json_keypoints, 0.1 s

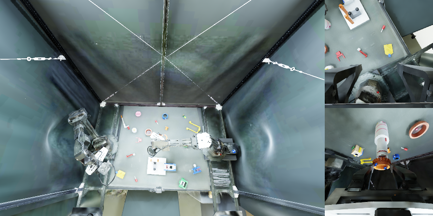R 53 -24 190, 39 -32 -86, 62 78 -1, 49. L -147 332 334, -14 -29 -95, -86 51 -3, 64. Camera -196 16 1252, 43 -2 -90, 1 -100 3
{"right": {"points": [5.6, 14.2, 293.6, 31.3, -51.0, 190.3, 74.1, 2.9, 189.8]}, "left": {"points": [-130.7, 367.7, 447.3, -183.4, 353.6, 332.5, -111.4, 311.1, 335.1]}}

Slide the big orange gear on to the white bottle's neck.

{"right": {"points": [-1.6, 20.1, 295.7, 27.2, -40.1, 191.7, 63.7, 5.8, 191.8]}, "left": {"points": [-130.7, 367.5, 447.3, -183.3, 353.6, 332.4, -111.4, 311.1, 335.0]}}
